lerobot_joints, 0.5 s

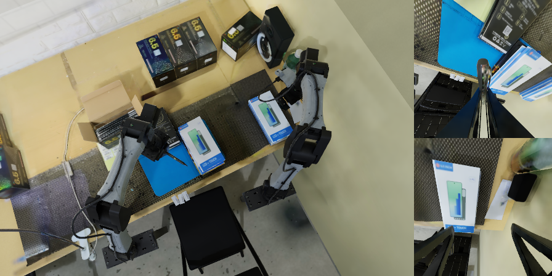R joints -33 109 100 -79 0 -47, 308 -497 149, 3 -2 -100, 25 -97 2, 98. L joints -36 117 112 -86 15 -73, 284 35 156, -18 -20 -96, 60 -80 6, 11. Camera 40 -47 1139, 23 -8 -97, -36 -93 -1
{"right_j1.pos": -32.5, "right_j2.pos": 109.4, "right_j3.pos": 99.8, "right_j4.pos": -78.8, "right_j5.pos": 0.0, "right_j6.pos": -47.1, "right_grip.pos": 100, "left_j1.pos": -36.4, "left_j2.pos": 117.3, "left_j3.pos": 111.5, "left_j4.pos": -85.6, "left_j5.pos": 15.4, "left_j6.pos": -73.0, "left_grip.pos": 11}

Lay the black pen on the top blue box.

{"right_j1.pos": -32.5, "right_j2.pos": 109.4, "right_j3.pos": 99.8, "right_j4.pos": -78.8, "right_j5.pos": 0.0, "right_j6.pos": -47.1, "right_grip.pos": 100, "left_j1.pos": -42.9, "left_j2.pos": 128.5, "left_j3.pos": 124.6, "left_j4.pos": -85.4, "left_j5.pos": 19.8, "left_j6.pos": -88.8, "left_grip.pos": 6}
